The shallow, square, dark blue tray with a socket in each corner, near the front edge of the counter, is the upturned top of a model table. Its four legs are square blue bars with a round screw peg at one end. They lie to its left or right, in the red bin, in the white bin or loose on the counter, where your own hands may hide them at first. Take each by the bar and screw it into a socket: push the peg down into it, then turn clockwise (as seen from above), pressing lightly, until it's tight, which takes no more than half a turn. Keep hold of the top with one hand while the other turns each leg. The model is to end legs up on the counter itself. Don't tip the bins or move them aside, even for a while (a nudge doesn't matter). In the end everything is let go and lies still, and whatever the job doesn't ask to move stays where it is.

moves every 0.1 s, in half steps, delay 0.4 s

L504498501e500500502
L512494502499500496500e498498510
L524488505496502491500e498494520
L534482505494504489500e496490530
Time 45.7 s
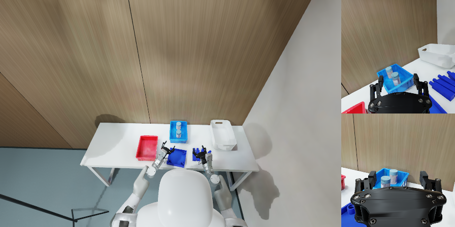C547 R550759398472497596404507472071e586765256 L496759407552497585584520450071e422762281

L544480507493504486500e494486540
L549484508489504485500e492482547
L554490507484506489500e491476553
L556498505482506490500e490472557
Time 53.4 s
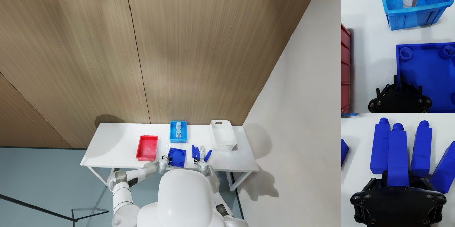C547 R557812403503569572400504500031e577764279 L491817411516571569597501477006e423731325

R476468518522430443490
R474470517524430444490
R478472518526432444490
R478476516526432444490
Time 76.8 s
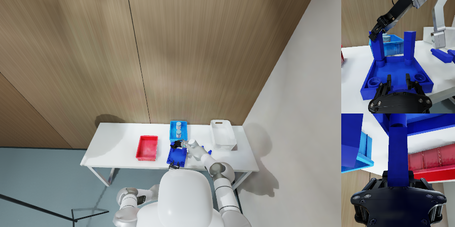C547 R499792426436564542555500583031e563717328 L507811394532503595595499468035e434754309

L489532485493498505500
L489532485493498507500
L489532485493500507500
R500504500500510500490 L489532485493500505500
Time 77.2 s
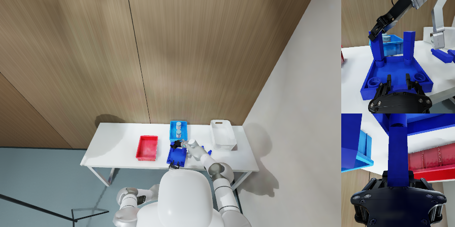C547 R498792426435563542555500584031e562718328 L507811394532503595595499468035e435754309

R500508498500520500490 L489532485493500505500
R503510495500532500490 L489532485491498504500
R504514493498540498490 L489532485491498504500
R504516491498542498490 L489532485493498505500
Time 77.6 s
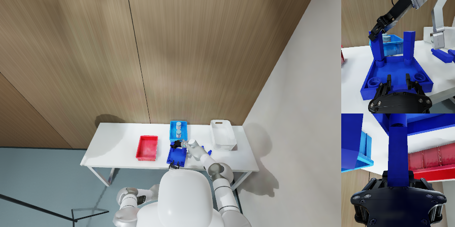C547 R498792427435563543556501583031e563718328 L507811394532503595595499468035e435754309

R504516489498542498490 L489532485493498507500
R504516489496542499490 L489532485493498507500
R502516488496542499490 L489532485493500505500
R502516490496542499490 L489532485493500505500
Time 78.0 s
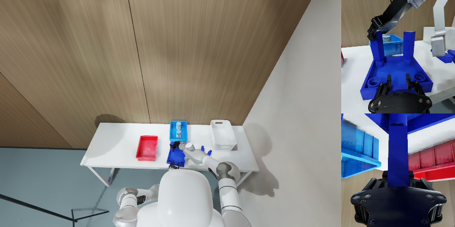C547 R498792427448562558574500567031e571717328 L507811394532503595595499468035e434754309

R500516490496542499490 L489532485493498505500
R500516490496542499490 L489532485493498505500
R498516489496542499490 L489532485493498505500
R498516489496542499490 L489532485493500507500
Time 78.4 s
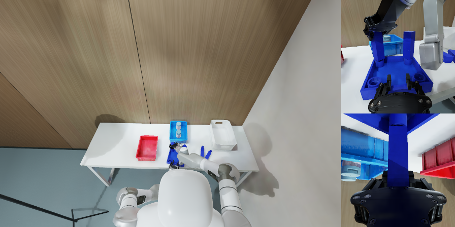C547 R499792427468562572592500540031e571720327 L507811394532503595595499468035e434754309

R498516489496542499490e426528485 L489532485493500507500
R498516489496524499524e453522488 L489532485493498505500
R498518489496506501524 L488532487493498505500
R498514491496500501521 L489532485493498505500
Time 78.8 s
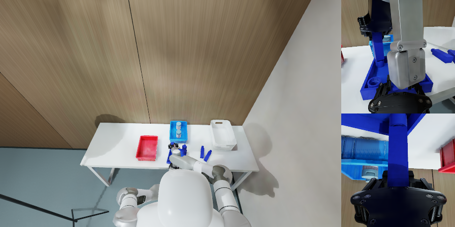C547 R500792427492562578599500510031e562724326 L507811394532503595595499468035e434754309

R498500500500500500505 L489532485493498507500
L489532485493500507500
L489532485493500505500
L488532487493500505500
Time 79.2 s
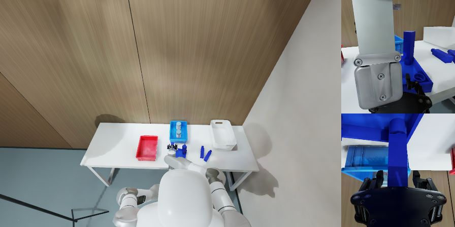C547 R499794426503563577600500496051e554727324 L507811394532503595595499468035e434754309

R497498504500480500513 L488532487493498505500
R496498507500462498513 L488532487493498505500
R510496512500450498509 L488532487493498505500
R502494509500442500500 L489532485493498507500
